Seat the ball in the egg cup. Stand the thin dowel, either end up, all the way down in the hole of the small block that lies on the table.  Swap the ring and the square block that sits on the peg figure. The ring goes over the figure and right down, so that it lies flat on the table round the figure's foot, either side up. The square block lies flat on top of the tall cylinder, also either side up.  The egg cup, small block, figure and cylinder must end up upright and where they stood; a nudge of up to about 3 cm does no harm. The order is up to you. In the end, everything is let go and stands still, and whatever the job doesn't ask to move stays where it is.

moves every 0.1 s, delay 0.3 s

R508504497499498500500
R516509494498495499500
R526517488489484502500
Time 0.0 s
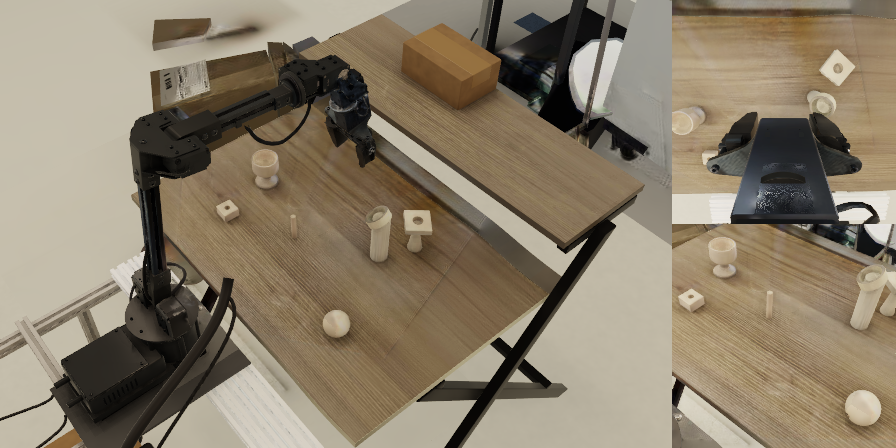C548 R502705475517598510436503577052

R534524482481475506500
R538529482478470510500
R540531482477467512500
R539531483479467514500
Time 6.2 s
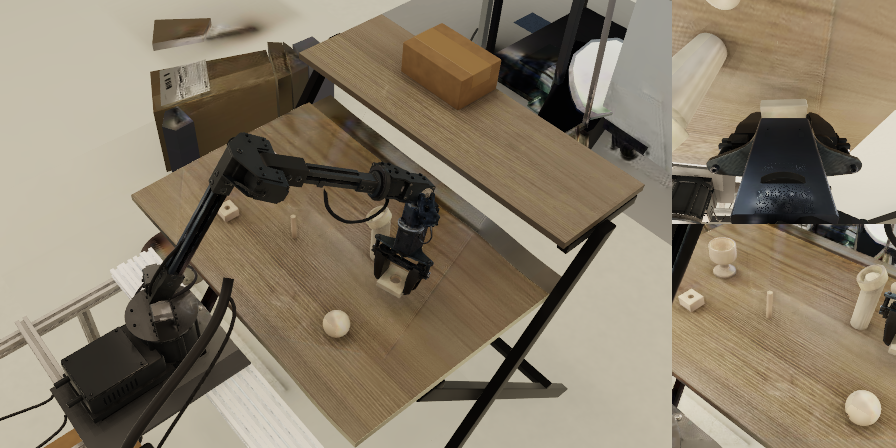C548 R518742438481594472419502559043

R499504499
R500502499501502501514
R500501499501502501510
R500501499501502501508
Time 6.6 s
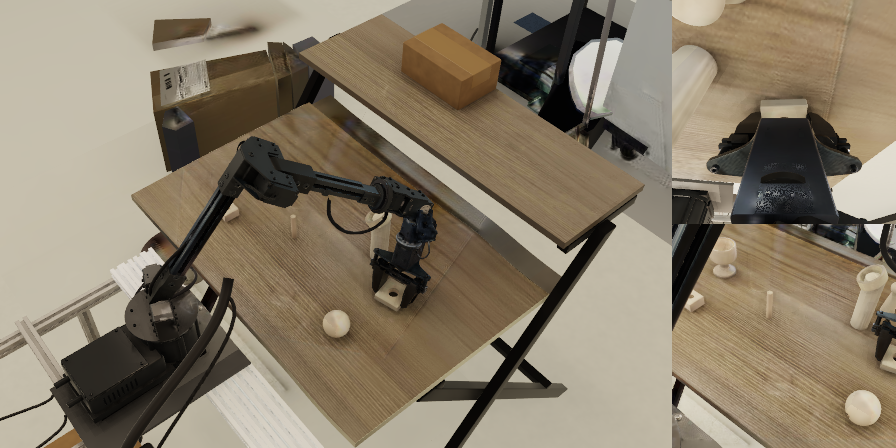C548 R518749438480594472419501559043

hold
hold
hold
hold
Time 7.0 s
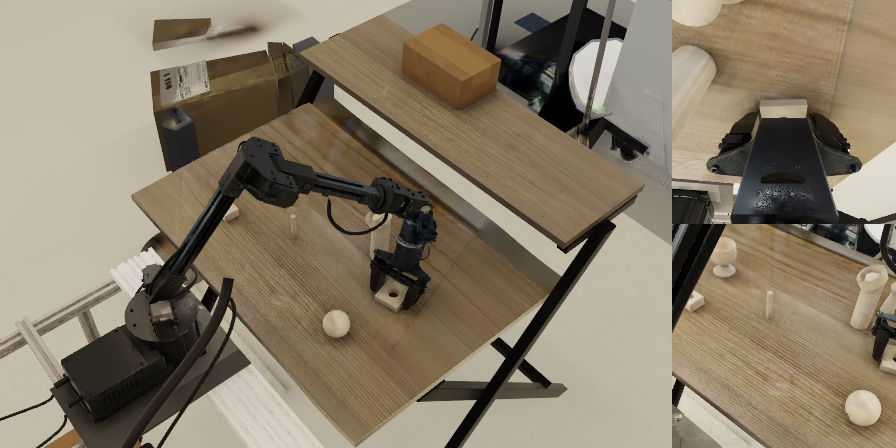C548 R518749438480594472420501560051

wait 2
R501491500501502499500
R503482501501504497500
R503475501501504497500
R502470501501503497500
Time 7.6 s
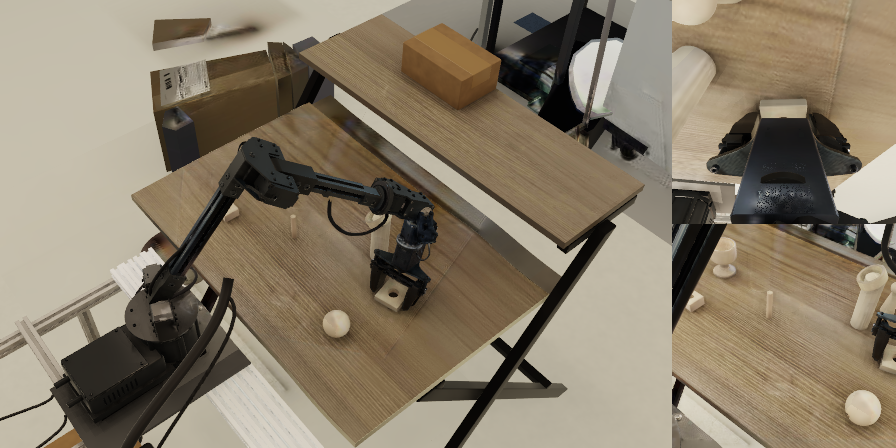C548 R518749438479594473420500561051

R502459504501518493500
R502449506502533489500
R501447511503539488500
R499450514503541489500
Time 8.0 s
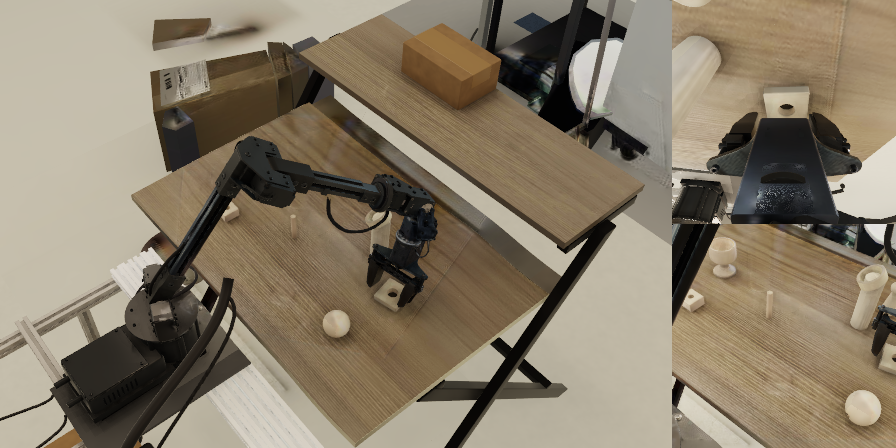C548 R516744438475593474427499568051

R497457525504541491500
R494462534504540492500
R492473540504539494500
R491482545505537496500
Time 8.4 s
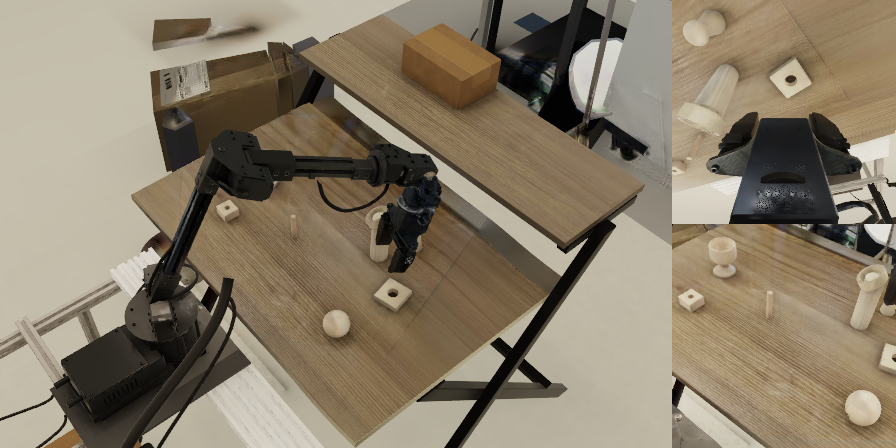C548 R516727443477597490479505598051

R490497538503522499500
R490510528501507501500
R493512514
R497511506500500499500
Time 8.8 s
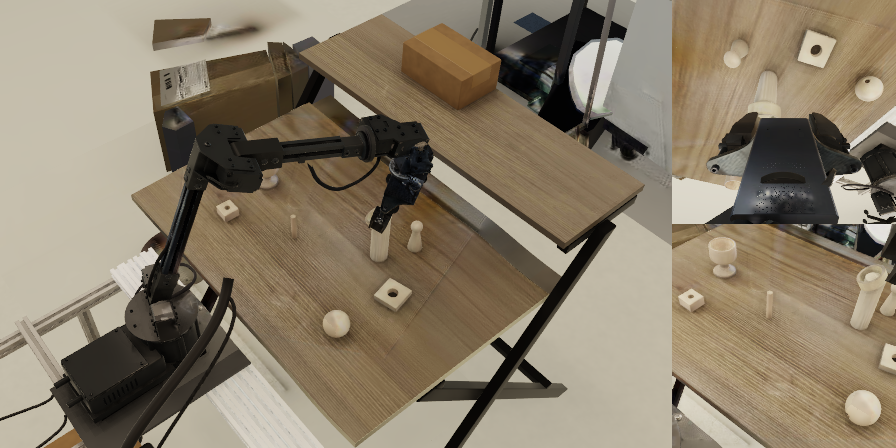C548 R513719456479598506538503592051

R498505502
R498500501
R498499502
R499498502
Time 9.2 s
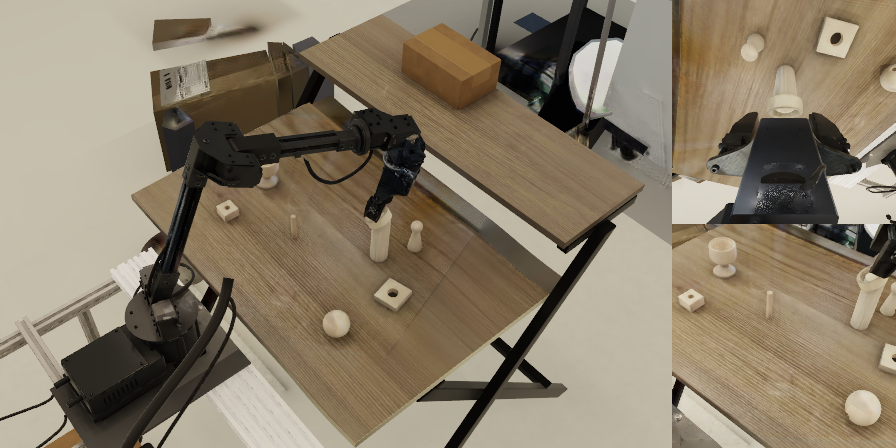C548 R512721462482598509543500590051

R499497502
R499498502
R499498502
R499498502
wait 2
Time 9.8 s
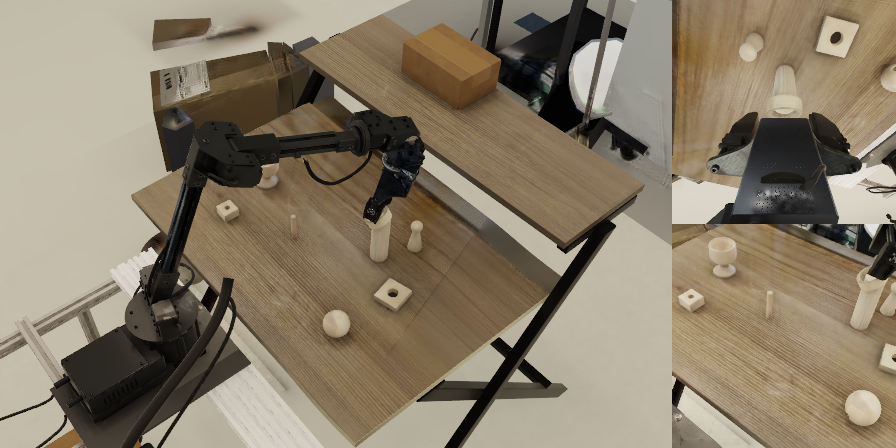C548 R512722462482598508543500590051

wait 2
R500504500499499499500
R500506500499497498500
R498507500500496499500
R499508500
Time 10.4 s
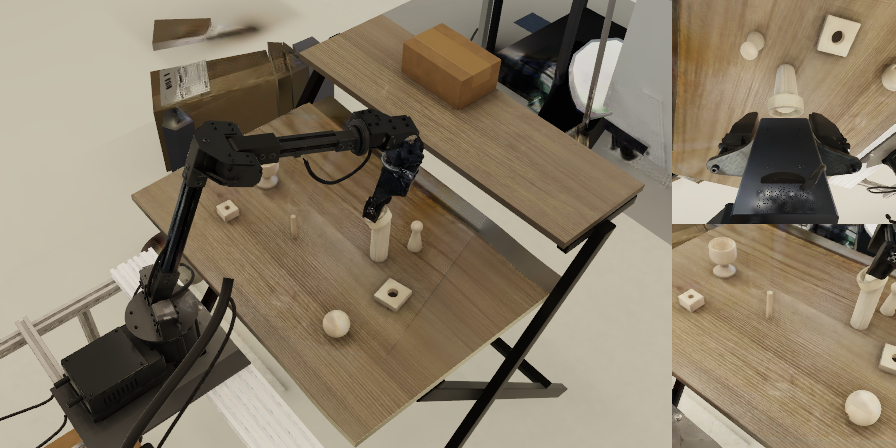C548 R512722462483598509542499591051

R499507499
R499508499499499501500
R499508499
R500507499
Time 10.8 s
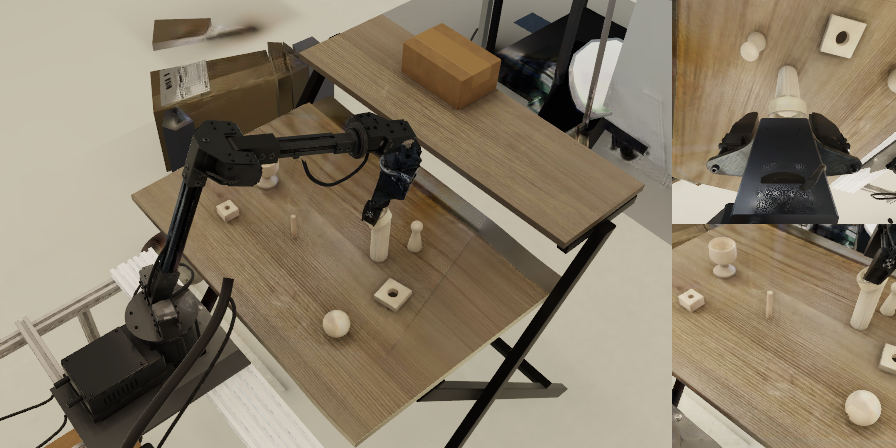C548 R512724463484598509542499591051

R500506499
R500507499
R499509499
R499508499
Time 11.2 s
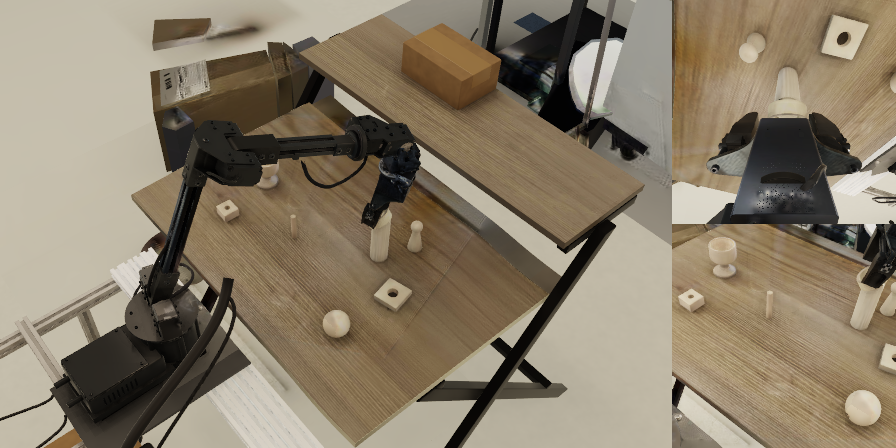C548 R512726463484598509542499591051

R499506498
R499505499
R499504499499499500460
R500502499499499500460
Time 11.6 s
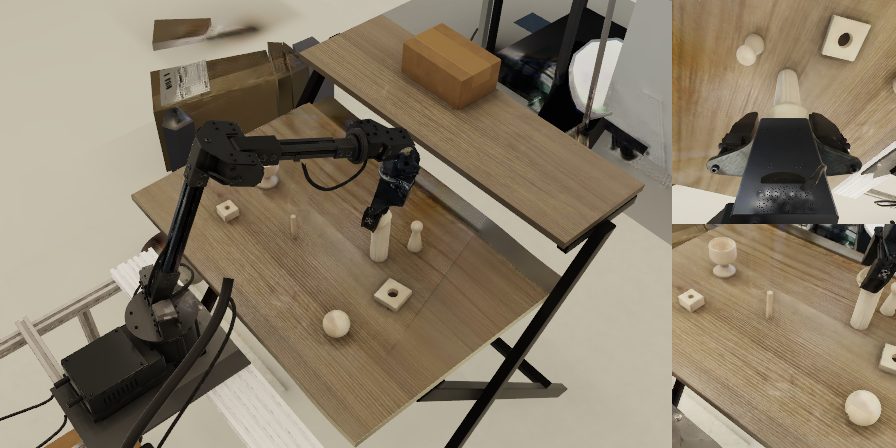C548 R512728463484598509543499590051

R500502499499498500461
R500502499499498500461
R500502499499499500461
hold
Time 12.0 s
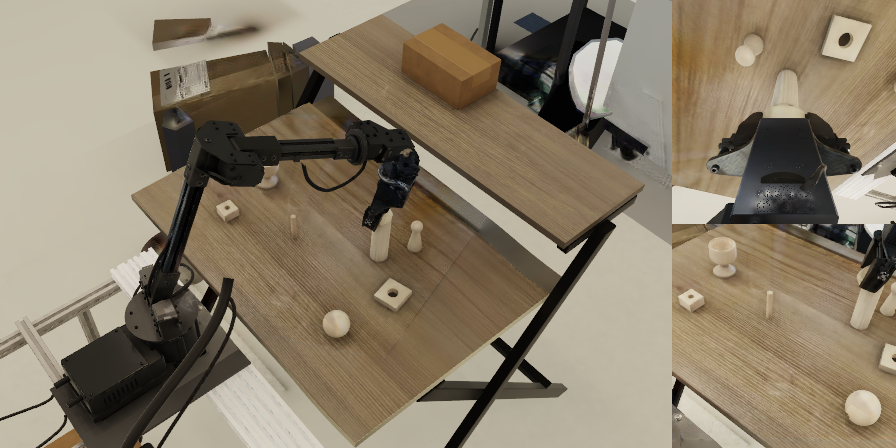C548 R511728463484598509543499590041

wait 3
R499491501500501499490
R498482503500502498490
R498477503501503499490
R496475502
